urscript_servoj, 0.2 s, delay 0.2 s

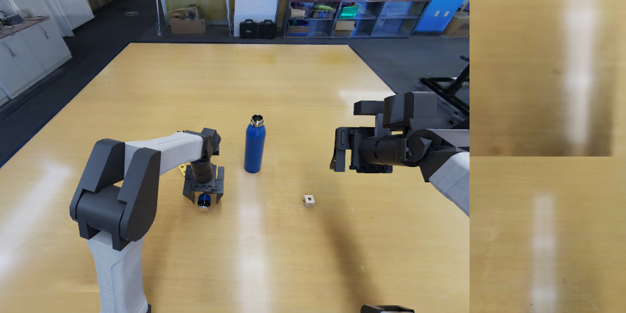R joints -1 73 70 -42 -1 1, 330 -252 213, 71 1 -71, -1 -100 -2, 74. L joints -17 117 84 -50 -3 -17, 347 134 21, 13 0 -99, -1 -100 0, 73. Camera -14 43 617, 69 -1 -73, -1 -100 1
servoj([-0.0131, 1.2654, 1.2181, -0.7357, -0.0177, 0.0088]) # right
rq_move(1) # right
servoj([-0.3046, 2.0384, 1.4632, -0.8700, -0.0469, -0.2984]) # left
rq_move(3) # left

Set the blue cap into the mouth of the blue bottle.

servoj([-0.3046, 2.0384, 1.4618, -0.8680, -0.0469, -0.2957]) # left
rq_move(139) # left
